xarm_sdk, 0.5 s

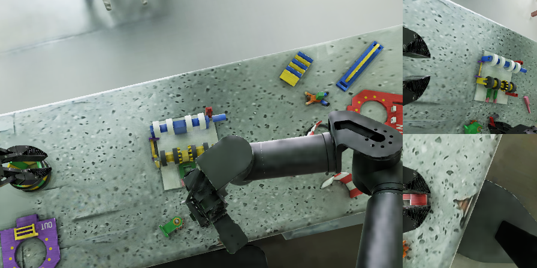R 243 -53 17, -12 -6 -99, -43 90 0, 16. L 401 301 212, 14 -56 -82, -97 -25 0, 26. Camera 148 -13 1018, 31 -5 -95, -17 -99 0
right.set_servo_cartesian([243.2, -53.4, 17.1, 179.9, -7.9, -154.8])
right.set_gripper_position(130)
left.set_servo_cartesian([400.6, 300.6, 211.6, 179.8, -35.0, -75.4])
left.set_gripper_position(210)

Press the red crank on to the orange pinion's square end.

right.set_servo_cartesian([242.7, -53.4, 17.6, 179.9, -8.0, -154.6])
right.set_gripper_position(281)
left.set_servo_cartesian([400.6, 300.6, 211.4, 179.8, -35.0, -75.4])
left.set_gripper_position(220)
